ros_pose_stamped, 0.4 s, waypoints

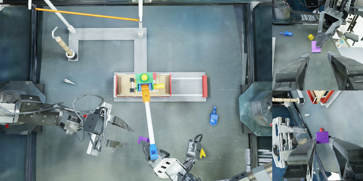R -112 -12 176, 59 58 -55, -35 -43 -83, 22. L -90 36 194, -31 -92 -26, -94 24 24, 30. Camera -3 4 857, 8 2 -100, 1 -100 -2
right_pose: {position: {x: -0.1117, y: -0.0121, z: 0.1763}, orientation: {x: -0.823, y: 0.315, z: -0.196, w: 0.430}}
right_gripper: {position: 0.0221}
left_pose: {position: {x: -0.0895, y: 0.0363, z: 0.1936}, orientation: {x: 0.542, y: -0.580, z: 0.290, w: 0.535}}
left_gripper: {position: 0.0297}

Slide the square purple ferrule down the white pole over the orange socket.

right_pose: {position: {x: -0.1124, y: -0.0120, z: 0.1800}, orientation: {x: -0.822, y: 0.317, z: -0.192, w: 0.433}}
right_gripper: {position: 0.0000}
left_pose: {position: {x: -0.0913, y: 0.0416, z: 0.2782}, orientation: {x: 0.586, y: -0.541, z: 0.299, w: 0.523}}
left_gripper: {position: 0.0296}
